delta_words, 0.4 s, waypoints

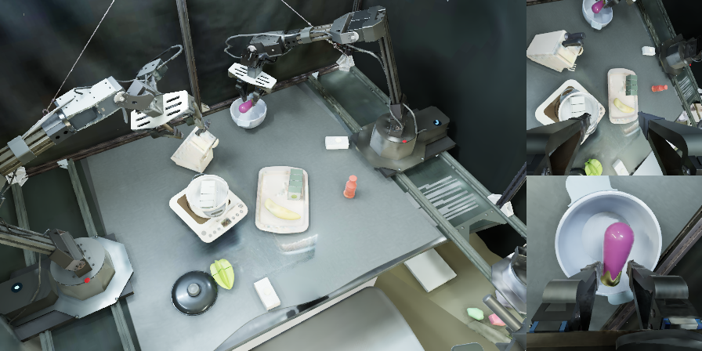R -44 932 1058, -8 100 6, -87 -10 48, 26. L -165 688 685, 48 79 38, 87 -49 -9, 54. Camera 1005, 0 78 63, 100 0 0

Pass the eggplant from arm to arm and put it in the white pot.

R left 6 up 22 tipleft 2 close 26 L right 0 tipaway 0 open 1
